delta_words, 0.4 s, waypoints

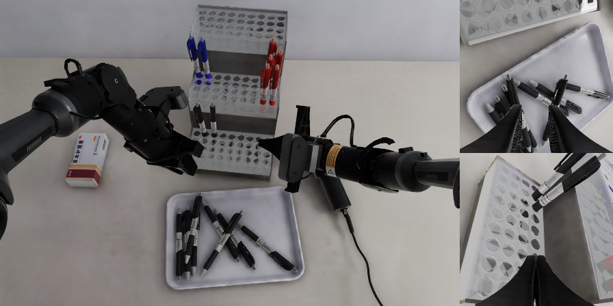R 62 619 403, -77 42 48, 12 -63 76, 0. L -91 578 328, 46 89 -6, 82 -45 -36, 21. Camera 718, -1 85 52, 100 2 0

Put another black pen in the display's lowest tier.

R right 0 L right 45 down 53 near 104 tipnear 1 cw 10 tipleft 25 open 1
